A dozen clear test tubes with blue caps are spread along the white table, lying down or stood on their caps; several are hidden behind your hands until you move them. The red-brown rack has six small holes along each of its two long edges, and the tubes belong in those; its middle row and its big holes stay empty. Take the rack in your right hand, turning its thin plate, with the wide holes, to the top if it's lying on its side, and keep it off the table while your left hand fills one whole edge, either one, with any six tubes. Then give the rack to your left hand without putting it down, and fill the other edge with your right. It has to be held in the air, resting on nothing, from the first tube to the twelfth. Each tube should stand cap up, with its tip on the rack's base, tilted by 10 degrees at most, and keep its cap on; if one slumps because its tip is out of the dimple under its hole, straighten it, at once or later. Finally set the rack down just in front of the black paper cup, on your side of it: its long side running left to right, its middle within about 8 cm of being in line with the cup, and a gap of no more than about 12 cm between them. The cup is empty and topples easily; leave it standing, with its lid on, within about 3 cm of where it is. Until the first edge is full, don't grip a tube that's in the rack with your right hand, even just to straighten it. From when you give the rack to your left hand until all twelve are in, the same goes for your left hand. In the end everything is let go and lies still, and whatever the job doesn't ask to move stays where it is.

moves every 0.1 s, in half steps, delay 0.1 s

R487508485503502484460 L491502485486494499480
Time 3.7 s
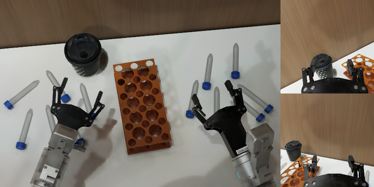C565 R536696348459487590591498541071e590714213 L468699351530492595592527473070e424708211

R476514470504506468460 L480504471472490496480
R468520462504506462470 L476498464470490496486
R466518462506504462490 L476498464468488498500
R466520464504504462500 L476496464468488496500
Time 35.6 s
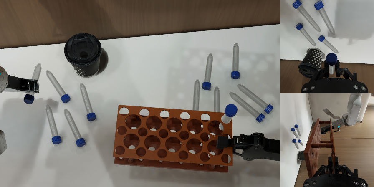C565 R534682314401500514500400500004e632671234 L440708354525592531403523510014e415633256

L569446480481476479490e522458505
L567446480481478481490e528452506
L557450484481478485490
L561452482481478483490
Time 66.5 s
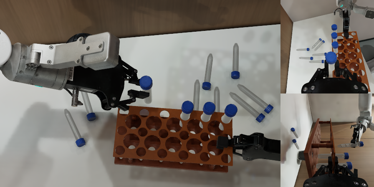C565 R534682314401500514500400500004e632671234 L502660330587548503496514401013e413630254

L521502489493498492490
L516506495492498494490
L518508497491498491490
L518512497491498491490
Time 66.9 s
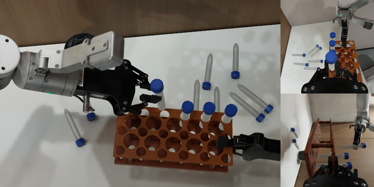C565 R534682314401500514500400500004e632671234 L506660328591542502499507400013e412633255

L516510497493498492490
L516510497494498494490
L516510497494498494490e504502502
L516508495492500494490e504500502
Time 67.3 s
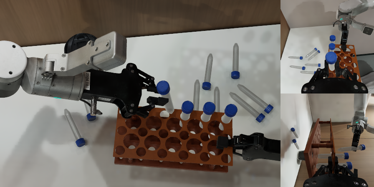C565 R534682314401500514500400500004e632671234 L510661328593535501501501400013e413636255

L510510497
L504504498
L500504500
L500504500
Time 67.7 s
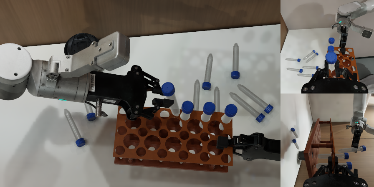C565 R534682314401500514500400500004e632671234 L511661327594535500500500400013e413636256

L500504500
L500504500
L500504500
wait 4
L500510500
L502518498
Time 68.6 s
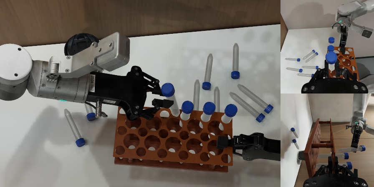C565 R534682314401500514500400500004e632671234 L511662327594535500500499400013e413636256

L502532498
L500540498
L498544500
L500538500
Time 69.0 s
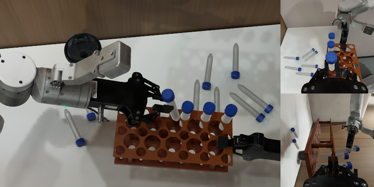C565 R534682314401500514500400499004e632671234 L512668327594534500500499400013e413638256

L500528502
L498524504
L498520504
L498520504
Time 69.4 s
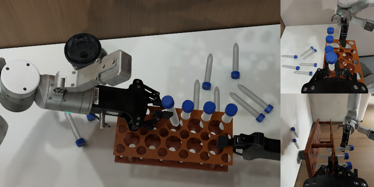C565 R534682314401500515500400499004e632671234 L512673327594534499500499400013e413640256

L498516504
L498516506
L498518506
L496518506
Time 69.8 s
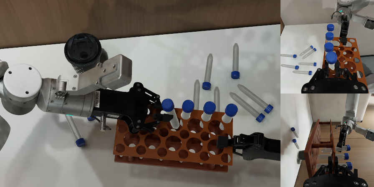C565 R534682314401500515500400499004e632671234 L512676326594534499500499400013e413642256

L496512506
L496508506502496500514
L495506508502496500513
L494506506500498502511
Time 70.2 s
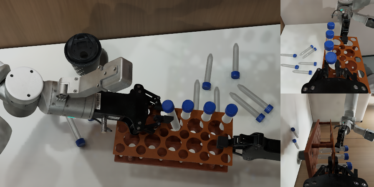C565 R534682314401500514500400500004e632671234 L512678327594534501501500400023e413643256

L498502500
hold
hold
hold
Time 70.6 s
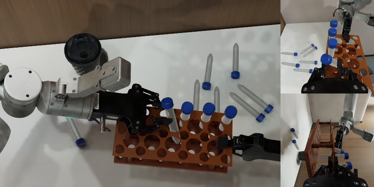C565 R534682314401500514500400500004e632671234 L511678327594534501501499400025e413643256

hold
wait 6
L500504500
L500510500
L500508500
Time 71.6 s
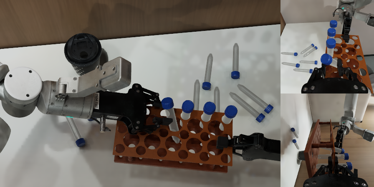C565 R534682314401500514500400500004e632671234 L511678327594535501501500400025e413643256

L500506500
hold
hold
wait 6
L474500500
